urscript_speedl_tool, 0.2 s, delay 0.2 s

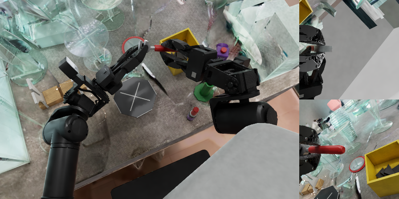R 42 614 352, -66 46 59, -12 71 -70, 18. L -18 599 348, 74 -29 60, 31 -65 -70, 14. Camera 836, 0 95 30, 100 0 0

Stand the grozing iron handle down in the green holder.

speedl(in_tool([0.000, 0.000, 0.000, 0.00, 0.00, 0.00]), a=5) # right
rq_move(152) # right
speedl(in_tool([-0.004, -0.001, 0.000, 0.00, -0.02, 0.00]), a=5) # left
rq_move(255) # left
